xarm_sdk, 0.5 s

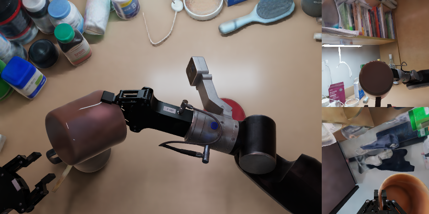R 418 64 266, 49 81 32, -19 46 -87, 7. L 362 217 214, 32 -93 16, -94 -34 -10, 38. Camera 139 -44 884, 36 5 -93, -28 -95 -16
right.set_servo_cartesian([417.9, 64.3, 265.8, -69.9, 22.2, -22.9])
right.set_gripper_position(83)
left.set_servo_cartesian([361.7, 217.4, 214.0, -31.3, -79.0, 140.9])
left.set_gripper_position(464)

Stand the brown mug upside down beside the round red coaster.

right.set_servo_cartesian([414.6, 69.3, 275.1, -68.2, 22.9, -22.3])
right.set_gripper_position(0)
left.set_servo_cartesian([361.3, 217.6, 213.1, -32.6, -79.4, 141.9])
left.set_gripper_position(455)
